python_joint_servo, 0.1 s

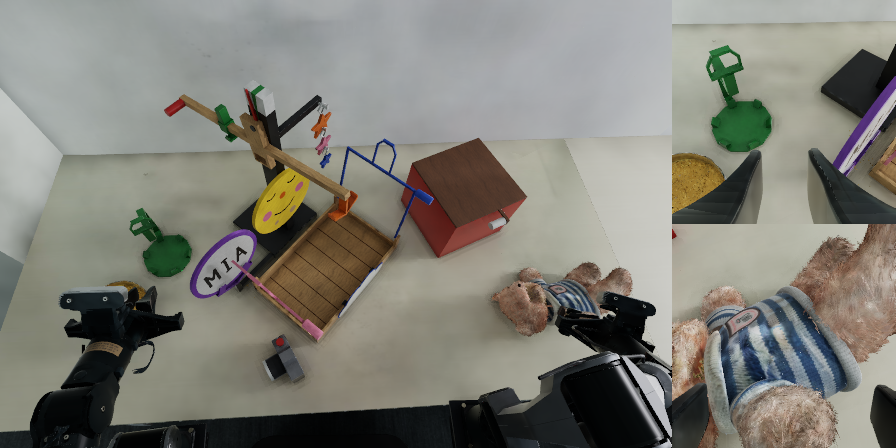R joints -76 82 -30 63 39 -107, 170 -530 124, 60 -23 -76, -37 -93 -2, 86. L joints 2 31 -31 -3 36 3, 225 296 270, 83 1 -56, 0 -100 -1, 22. Camera -3 4 895, 48 -5 -88, -7 -100 2
right.servo_j([-1.333, 1.438, -0.531, 1.104, 0.687, -1.867])
right.gripper.move(0.086)
left.servo_j([0.033, 0.547, -0.550, -0.058, 0.627, 0.058])
left.gripper.move(0.022)

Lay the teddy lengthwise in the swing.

right.servo_j([-1.313, 1.451, -0.531, 1.124, 0.664, -1.887])
right.gripper.move(0.085)
